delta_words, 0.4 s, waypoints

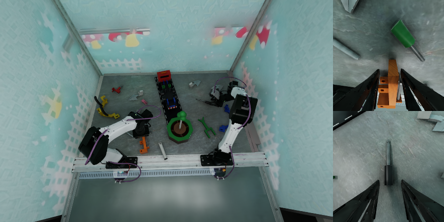R 334 923 581, -54 80 25, 41 -1 91, 44. L -175 918 310, -2 100 -2, 97 3 23, 42. Camera 953, -1 88 48, 100 1 0

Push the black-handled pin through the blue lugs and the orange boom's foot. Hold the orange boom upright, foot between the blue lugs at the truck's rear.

R left 11 down 13 tipaway 0 close 1 L right 3 down 9 away 6 tipaway 1 tipright 1 close 1
